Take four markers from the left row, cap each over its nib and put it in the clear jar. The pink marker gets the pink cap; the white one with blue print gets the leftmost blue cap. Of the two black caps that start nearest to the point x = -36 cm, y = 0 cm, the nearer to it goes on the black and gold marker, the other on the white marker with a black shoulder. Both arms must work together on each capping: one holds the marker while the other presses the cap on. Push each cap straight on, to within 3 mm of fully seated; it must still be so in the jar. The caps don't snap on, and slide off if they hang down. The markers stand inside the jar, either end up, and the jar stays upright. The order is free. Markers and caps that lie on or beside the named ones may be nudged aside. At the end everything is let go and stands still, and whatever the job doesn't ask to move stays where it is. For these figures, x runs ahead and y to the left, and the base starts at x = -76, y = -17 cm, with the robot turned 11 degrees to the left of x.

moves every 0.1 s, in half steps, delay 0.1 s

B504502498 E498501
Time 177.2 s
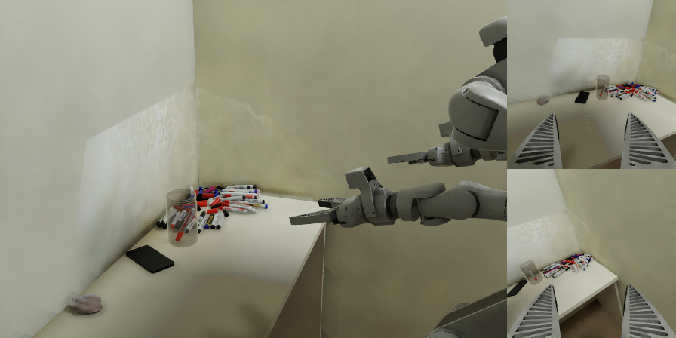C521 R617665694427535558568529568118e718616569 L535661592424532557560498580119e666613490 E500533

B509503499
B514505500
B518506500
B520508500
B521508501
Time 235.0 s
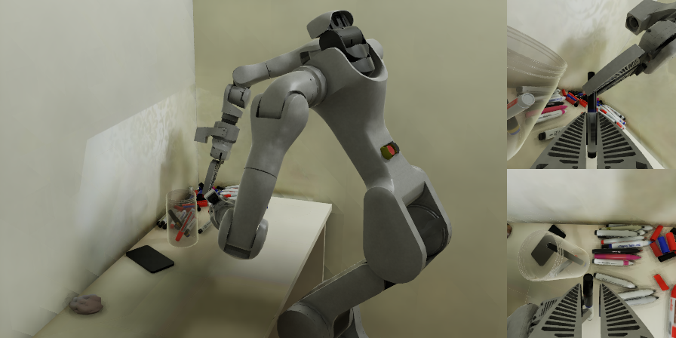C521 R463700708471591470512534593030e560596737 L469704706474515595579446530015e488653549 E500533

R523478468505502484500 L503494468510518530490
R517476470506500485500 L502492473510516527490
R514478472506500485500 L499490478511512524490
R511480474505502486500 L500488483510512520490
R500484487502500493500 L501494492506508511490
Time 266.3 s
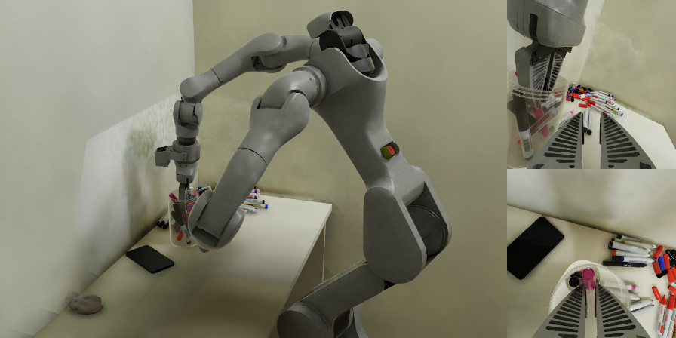C521 R445706690490598514510487599015e519588706 L472699687495521598594468512029e476633532 E500533

R498500504
R498500504
R498500504
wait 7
R500498500500500500514
R500498500500500500507
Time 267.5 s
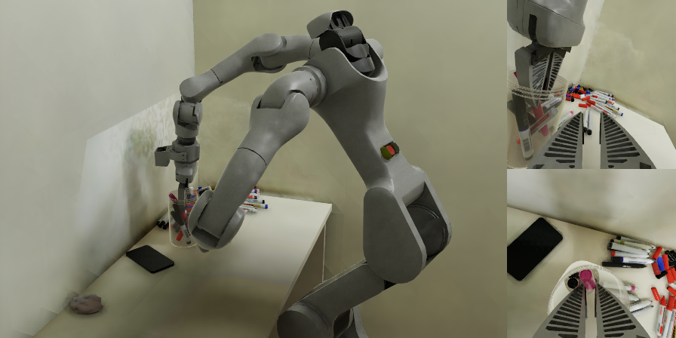C521 R445706690489598514510487599015e519588706 L472699687495521598594468512029e476633532 E500533

R497482500500500500506
R497466500
R498442497
R499428498
R498422501 L502494509493502498496
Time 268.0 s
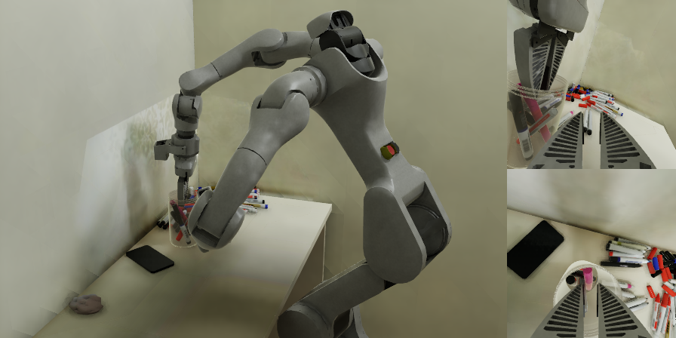C521 R445699690490598514510487599022e519584707 L472699687495521598594468512029e476633533 E500533

R499424506 L502486519486504495500
R503432520 L499476528476506495500
R506438535498498501500 L498472534471508494500
R515470559 L499466536471510494500
R519498581497498502500 L498466537471510494500
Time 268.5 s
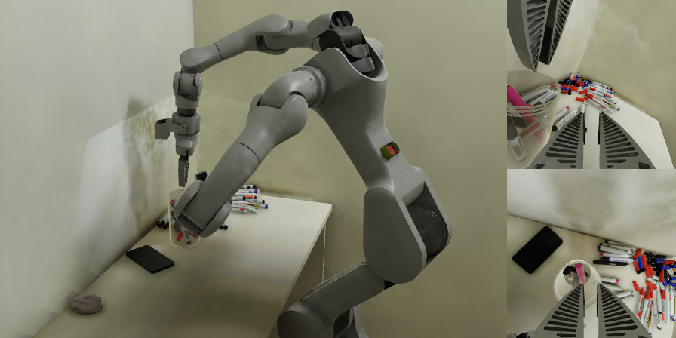C521 R446684695489598514509487599022e522574711 L473695693501538593592463514025e469627535 E500533

R523516590495498504500 L496466538472510496500
R525520589494498502500 L494464542472510496500
R521524584494496505500 L489464548470510497500
R517526582495496506500 L481464552470512500500
R515530579493496510500 L472476559468514507500
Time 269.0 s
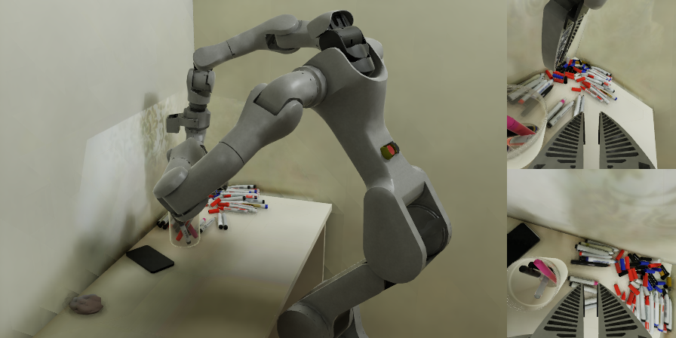C521 R449688718485598511505490599022e532577723 L474691701512561578590461517025e457623551 E500533

R509532576492496513500 L458484567467516512500
R503536570493498518500 L439500576471520522500
R499540566493496520500 L424514582474522529500
R495548564492494526500 L415530576478522534500
R488554561491494532500 L414538572483522538500e498412634
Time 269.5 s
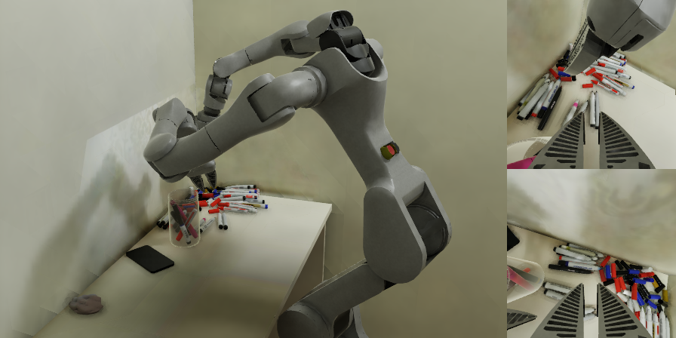C521 R449697736470595505501495600022e547583733 L462696715512582556597479511025e447614587 E500533

R486558555492494533500e586566528 L414546565487522540500e512418619
R487560550492494533500e576574518 L404540569490522540500
R491566542490496530500 L415548564489520536500
R490568543492496529500 L429554558490518533500
R488574531494496522500 L456556541490514523500
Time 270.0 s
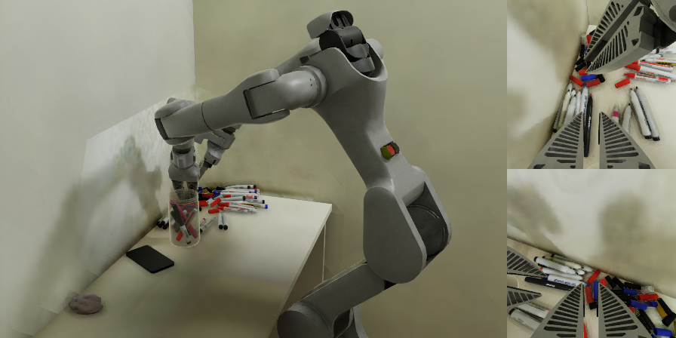C521 R444710749444583497495500600022e563598738 L442713728494590543599510493025e453600616 E500533

R490582517496498515500 L479554526489508516500
R492562503497498510500 L490542513492504509500
R493540498498498507500 L496532508495504506500
R493516498 L494518502496502505500
R496504498 L498508501
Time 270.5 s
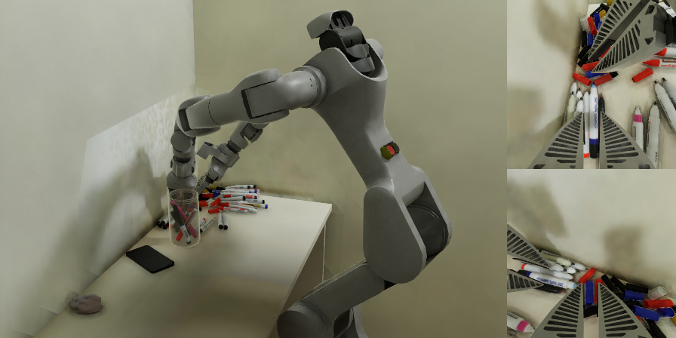C521 R442724753436577494493502600022e565610735 L437725732487592537597519487025e466599632 E500533

R494496499
R494496499 L496502498
R494496499 L495500496
R494496499 L493500498
L493502498
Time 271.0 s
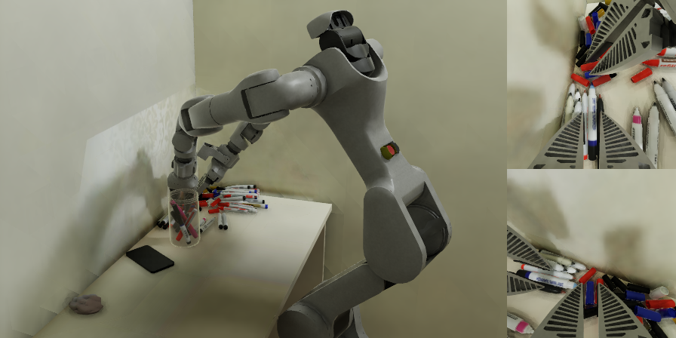C521 R442724753436576494493502600022e564611734 L438725732487592537597519486025e468600633 E500533

L496500498
hold
hold
hold
hold
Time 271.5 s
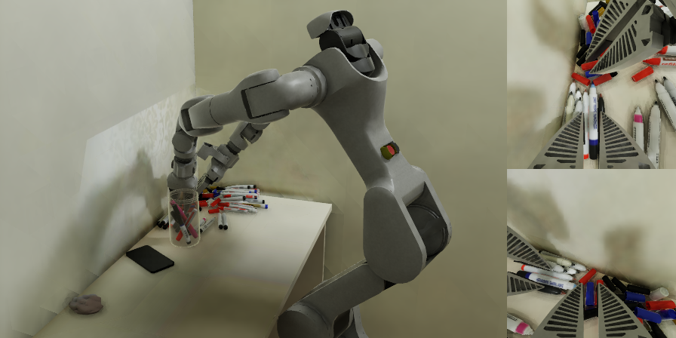C521 R442724753435576494493502600022e564611734 L437725732486592536597520486025e468600633 E500533

R502508499500502500490 L500510497500500500489
R502518499500506500490 L502520493500500500489
R502520499500504500495 L500520497500500500495
R500518497 L498514501
R500514500 L504510505
R500512497 L506508505
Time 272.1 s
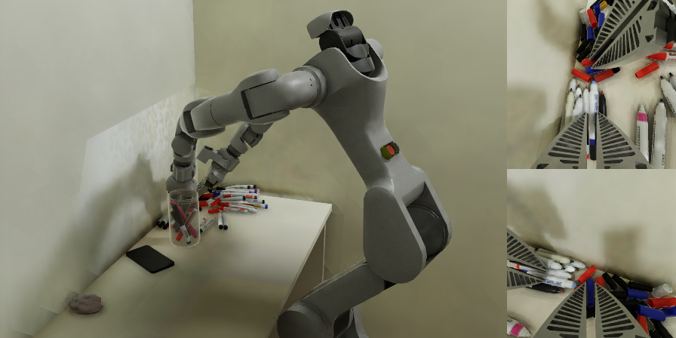C521 R442728753435576495494501600011e564613733 L436728731486592536597520487013e469601634 E500533

R499508498 L504506505
R499506498 L504506505
R499504498 L505504504
R500504497 L506504501
R498502501 L506504501499502498518
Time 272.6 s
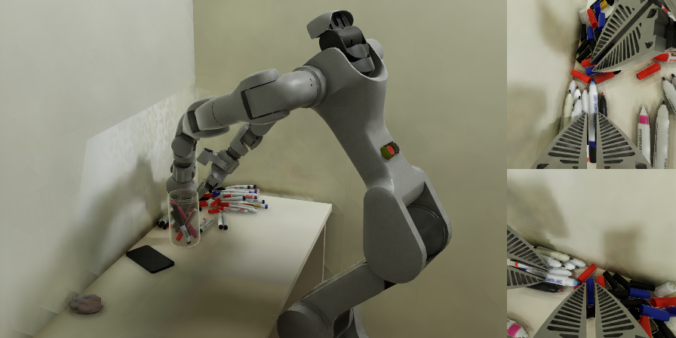C521 R442729753435576495494501600011e563614733 L436729732486592536597520487013e472601635 E500533

R500502503 L504502499499502498518
R500500503 L506502501
R500498503 L503500500500500500491
R498498501500502500515 L500502500500500500490
R500500500500502500515 L503506498500500500494
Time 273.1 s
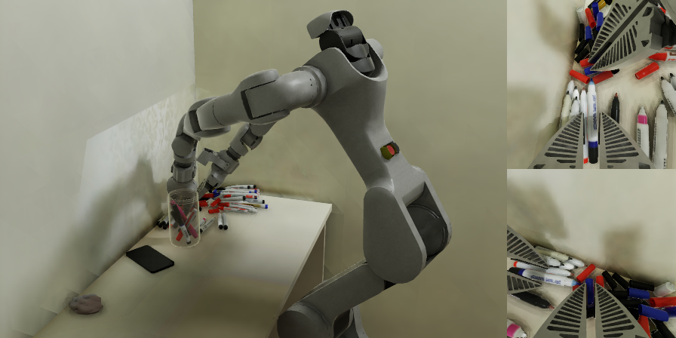C521 R441729753435576495494502600014e563615732 L437730732486592536597520486021e473601636 E500533

L503506500
R501500502499500498496 L501504502
L503504500
L504504502
L504502502
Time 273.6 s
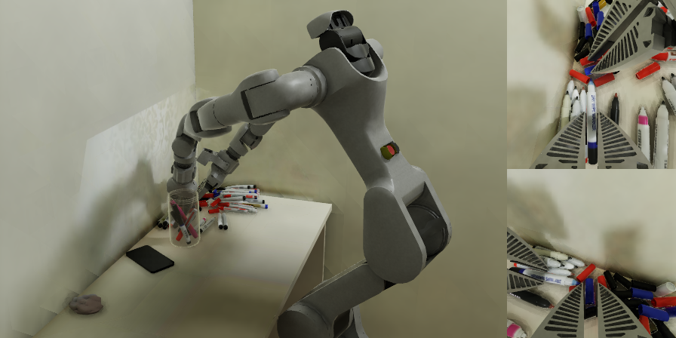C521 R441730753435576495494502600020e563615732 L437730732486592536597520486018e474602636 E500533

L506502501
L509502498
L512502499
L509500498
L512500499
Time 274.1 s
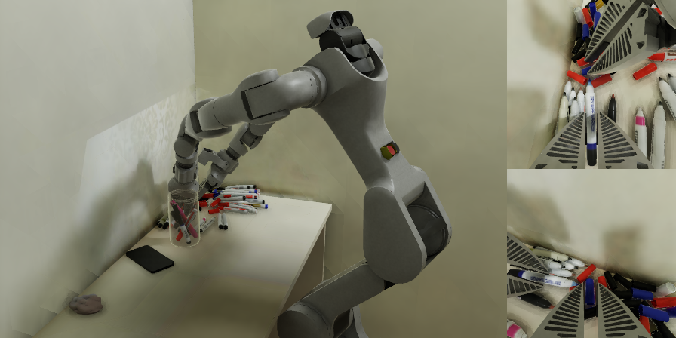C521 R441729753436576495494502600020e563615732 L438730732486592536597520485018e473602636 E500533

L510502497
L510502497
L510502497
L512502496
L508502497
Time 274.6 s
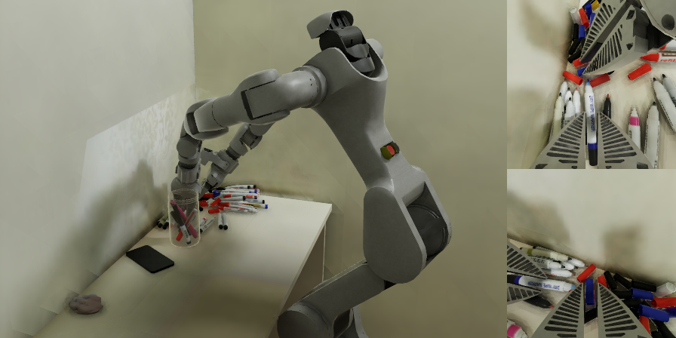C521 R441729753436576495494502600020e563615732 L440730732486592536597520485018e471602634 E500533

L505502496
L503500498
L500498497500498497507
L497498500500498497507
hold
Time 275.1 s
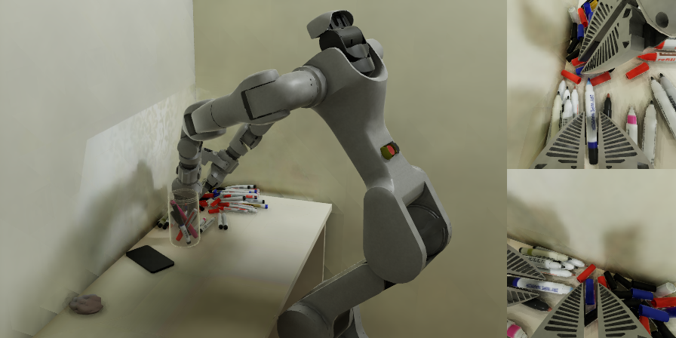C521 R441729753436576495494502600020e563615732 L441730731486592536597520486021e470603633 E500533

hold
L502498503
L502498503
L502498503
L502498503
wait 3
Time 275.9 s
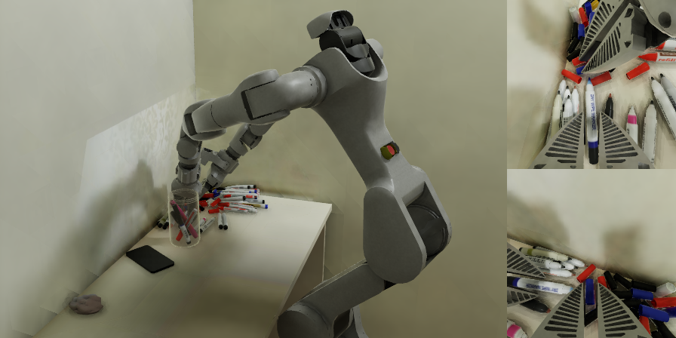C521 R441729753436576495494502600020e563615732 L441730731487592536597519486023e470603634 E500533

hold
R502502499 L499502498500494500500
R503506498500496500500 L499506498500488500500
R503508498 L496512498498492501500
R500510500 L499512498
R500512497 L498508501
R500512497 L499506498
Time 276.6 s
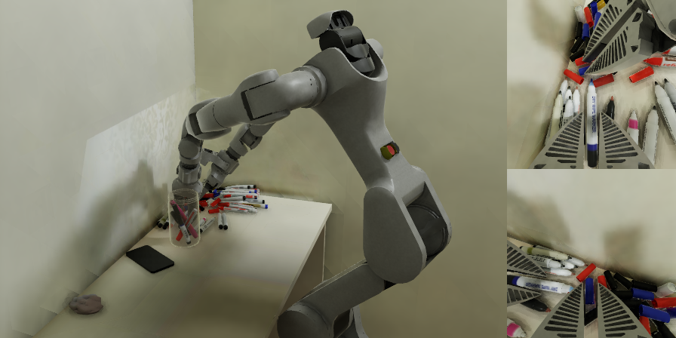C521 R441730753436576494493502600020e562615732 L441731732485592536598519491023e473603635 E500533

R500510497 L498506497
R499508498 L496504495
R499504498 L496504495
L498504497
L496504495
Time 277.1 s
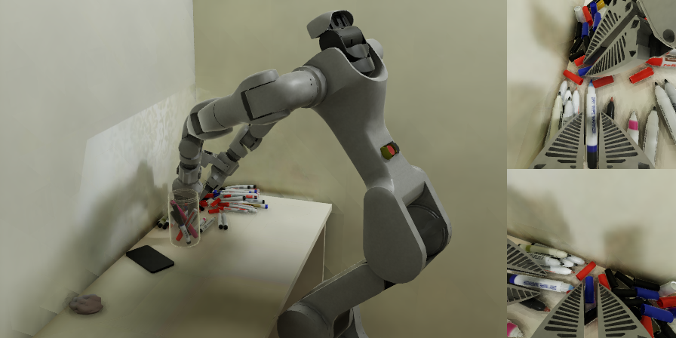C521 R442732753436577494493502600020e562616731 L441731732485592536598519491023e473603636 E500533

hold
hold
hold
hold
R500502500500500500480 L499500498500500500477
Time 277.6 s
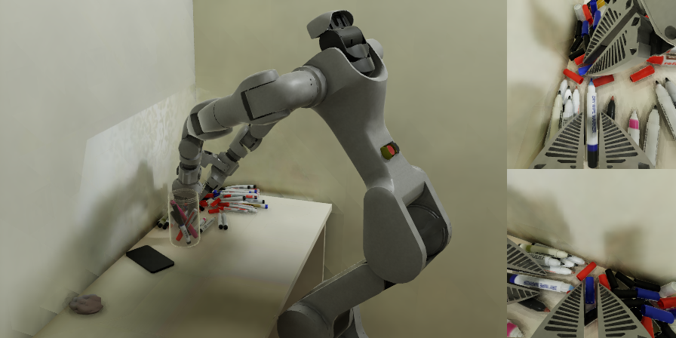C521 R441732753436576494493502600020e562616731 L440731732485592535598519491023e473603636 E500533

R500502500500500500480 L500500500500500500477
R500500500500500500486 L500500500500500500486
R500500500500500500486 L501500502500500500486
R500500500500500500486 L501500502500500500486
R503486500 L505480504
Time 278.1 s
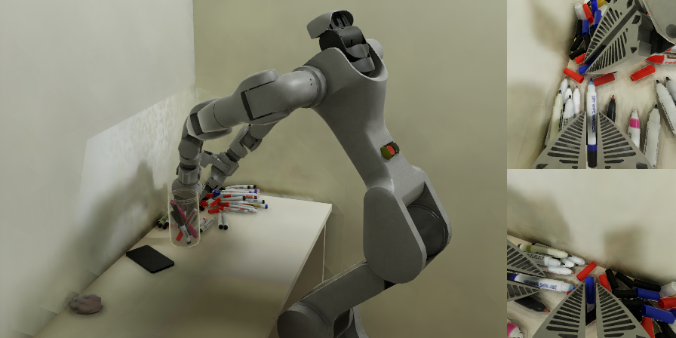C521 R441732753436576494493502600014e562616731 L440731732485592535598519491015e473602635 E500533

R506472501 L508462504
R508456507 L512436506
R512446509503504500490 L514422502500496500490
R515440506504510502490 L534426485493490498490
R520442503504512502490 L550436467488486494490
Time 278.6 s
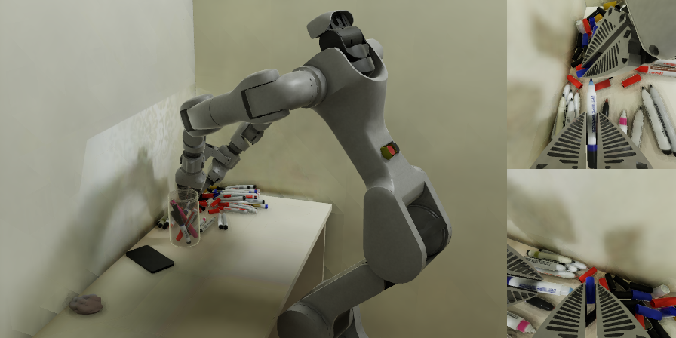C521 R443723752435576495494501600014e566610735 L444720731485593534598519493015e466599632 E500533

R524460502504518502490 L559458458485484494490
R524478502505524504490 L559474455484482492490
R529492496505526504490e546510501 L564490455486484491490
R527494492505526504490e540516497 L558494457488486491490
R539510488504528502490 L543490460496484491490
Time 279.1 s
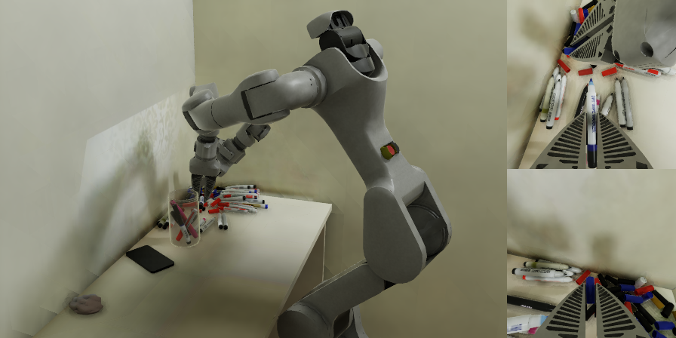C521 R447715753433573511512496599014e576606738 L458711721487597520599512506015e465599630 E500533

R536510485504530505490 L531488462502482489490
R530502480500530510490 L535496456505480484490
R529502476498530511490 L538502451508480481490e450550420
R530496467495532516490 L533506458517480480490e442546396
R529490458490532520490 L514500465524478479490
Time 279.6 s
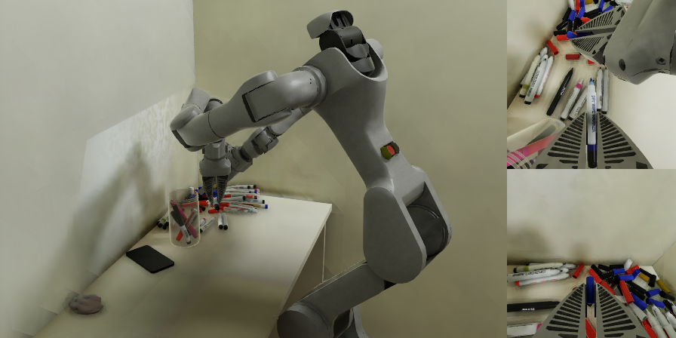C521 R454715749433567530537495593014e584611736 L470708712497597524598498521015e457609617 E500533

R527488452484526525490 L514504465532478476490
R523482450479520528490 L522510463537478472490
R520480450479516528490 L520518460538478471490e492554330
R517476452480516530490 L518518461540480473490e509540333
R514476452478514531490e542534476 L508512464541480474490
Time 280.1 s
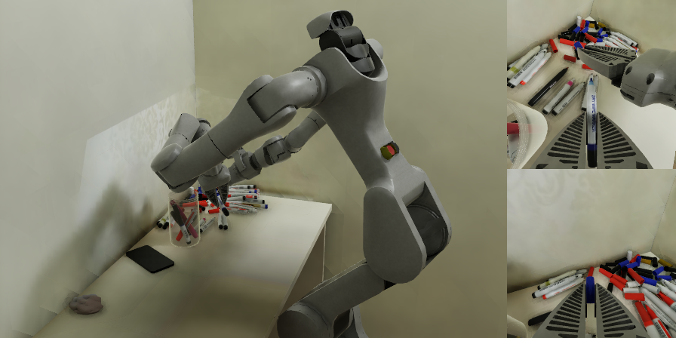C521 R457708738424555535552519583014e593618732 L474707707510584554589469532015e451623581 E500533

R513478450476512531490e541536474 L514516465541480471490
R518486444474508529490 L516520465538480474490
R516482445476508531490 L515516466535482476490
R516482448480508527490 L514512475524488482490
R517488447482506523490 L506512481514492489490
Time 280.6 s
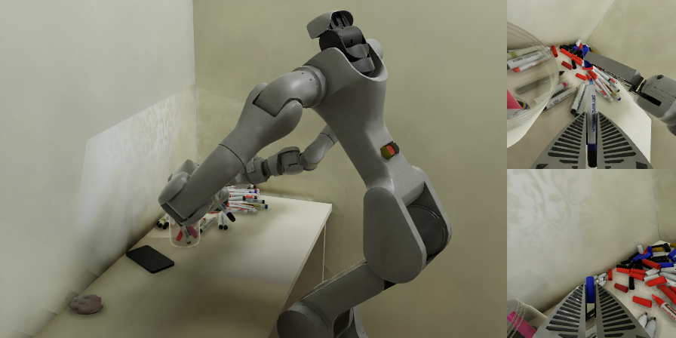C521 R459700726414538533549549572014e600626727 L476707702514557581575440529015e460629552 E500533

R514496459486504515490 L500504493506496495490
R511500472490504510490 L498502497
R506500485496502505490 L496498501
R504502495 L496498501
L496498501
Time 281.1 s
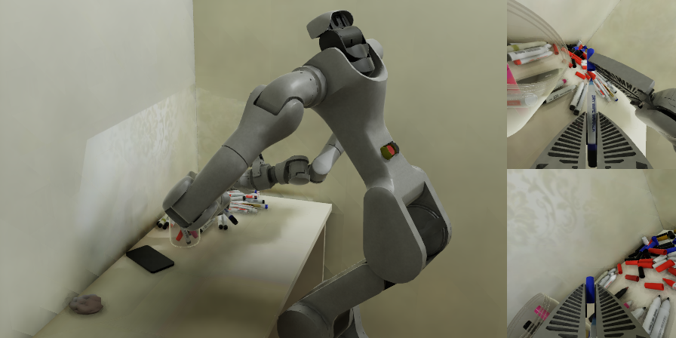C521 R461699718411531532545560566014e601631723 L477708700514553583572437528015e462630548 E500533

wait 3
R506508501497504500490
R508512501496506501490
R509514496
R511512492
R515510486
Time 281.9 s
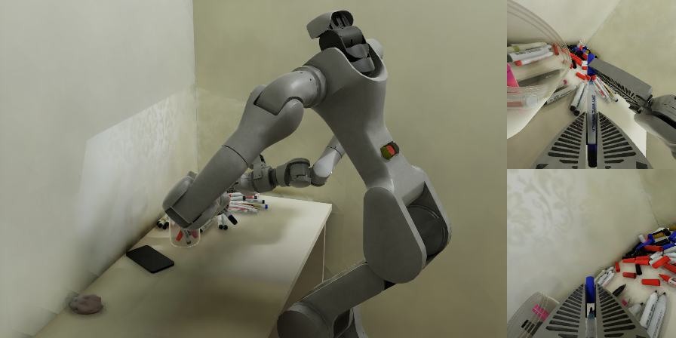C521 R462700717411531534546561564014e601633722 L476708700514553584572437528015e462630548 E500533

R516512485
R517514482
R517512482
R517512482
R516512485
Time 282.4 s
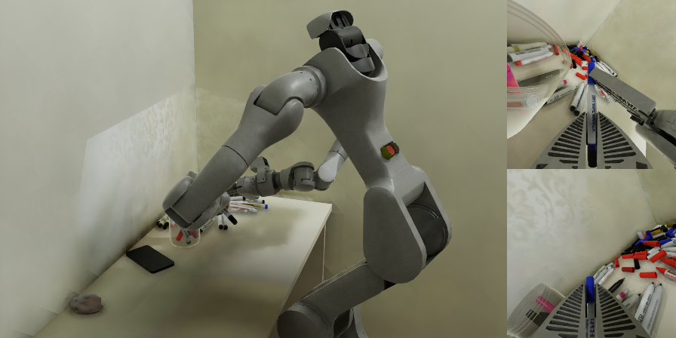C521 R465702713411531534546561564014e602634720 L476708700514553584572437528015e462630548 E500533

R512510486
R510510490
R508508491e512510489
R508506494e512508489
R508510494
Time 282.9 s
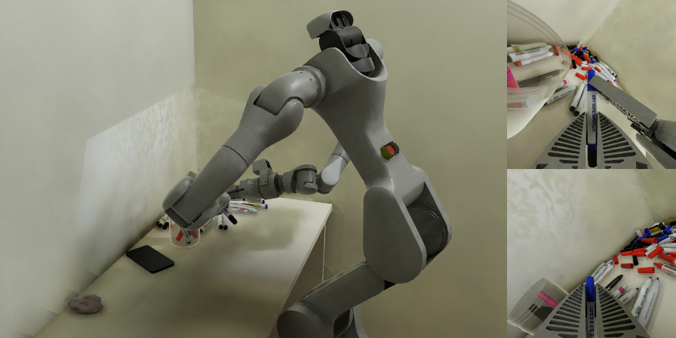C521 R467703711411531534546562564014e604636719 L476708700514553584572437528015e462630548 E500533

R505506496
R504506495
R502506496
R503506498
R503504498
R502504496
R502504496
R502504496
R503504498
R502504499
R500504497
R500504497
R500504497
R500504497
R500502500500500497518
R500502500500500497518
R498498491497490492516 L498496494504500505490
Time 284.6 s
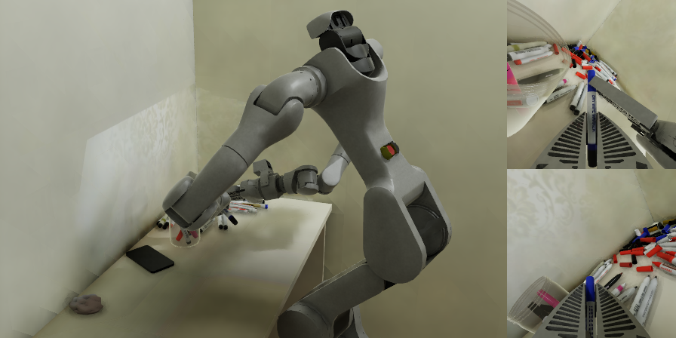C521 R468704711412532534547561564022e605635719 L476708700514553584572437528015e462630547 E500533

R498490487493482488500 L502498486506502508490
R496482488491478484500 L507496480510502510490
R496478488491476482500 L508496477510502510490
R496476485492472479500 L508496474511502512490
R497474482492468476500 L505496474511502514490
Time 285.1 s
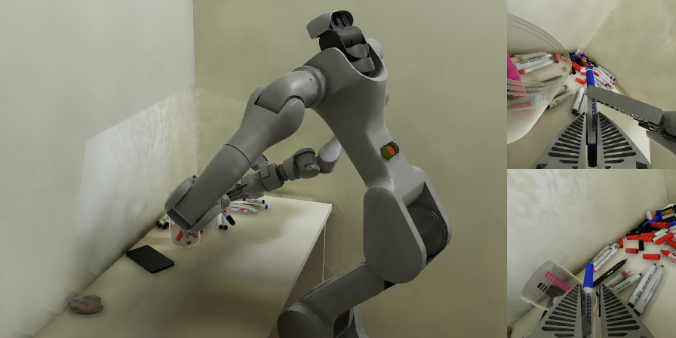C521 R469704704413547515544560567030e609623725 L475706697510547587577441524015e464629543 E500533

R497472480491464472500 L507496470512502513490
R495468476490462470500 L508494467514504515490
R495466474492462469500 L508496464515502516490
R497468472494460465500 L509496466516502515490
R497470472495462464500 L511498464515502514490
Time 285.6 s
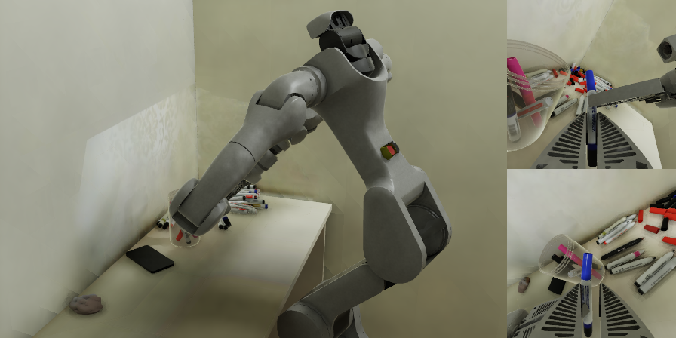C521 R472701694431570482538555574030e606608732 L474702691504536593585450516015e468627536 E500533

R495470474497462462500 L506500465514502515490
R495474474498466464500 L509500468512502513490
R492474476498468467500e366484516 L508500471513502510490
R492478476499472468500e374486502 L508500474512502509490
R499486476498476471500 L508502477510500510490
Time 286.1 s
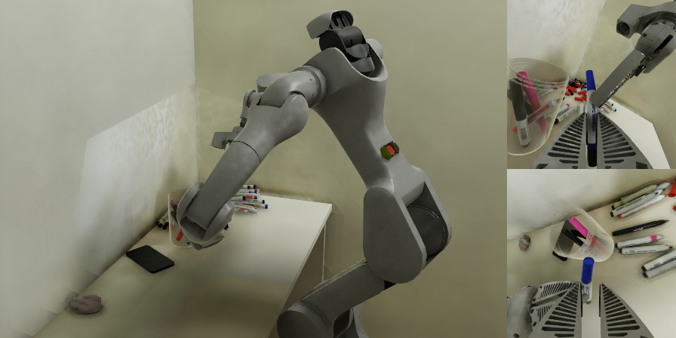C521 R474697687466587463532547582030e578603738 L473699684501524597591460509015e472628532 E500533

R496484478501480474500 L508500481509500508490e523514490
R497484482501482474500 L510500483508502507490
R493486490500488487500 L512504489
R490492497 L509506496
R493496500 L509504498
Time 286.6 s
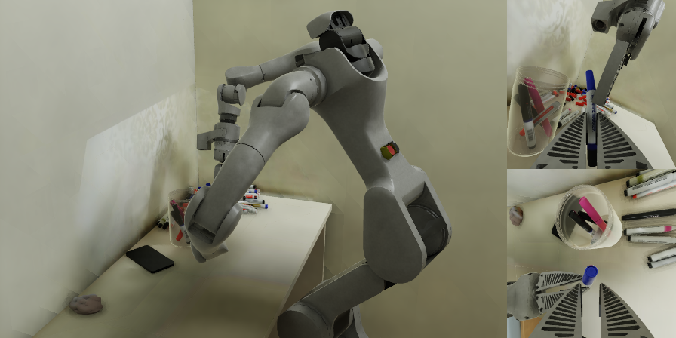C521 R475695682489591459528542586030e556599735 L473698680499517598594465507015e475630531 E500533

R494496502 L507504500
R494496502 L507504500
R494496502 L507504500
R494496502 L507504500
R496496501 L504504499
R498498501 L504502499
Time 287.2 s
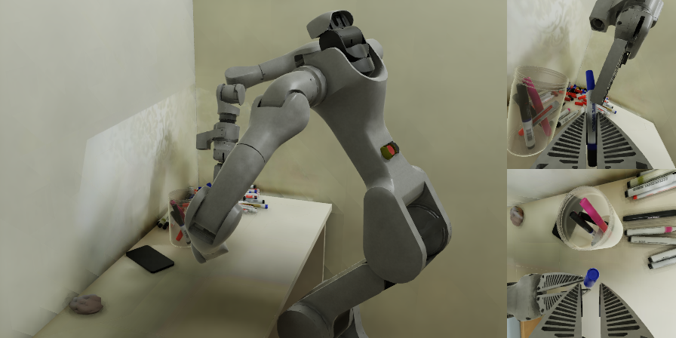C521 R475695682489591459528542586030e556599735 L474699680500517599594465507015e475630531 E500533

hold
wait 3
R497502500
R494502499
R496502501500500500470
R500502500500500500470
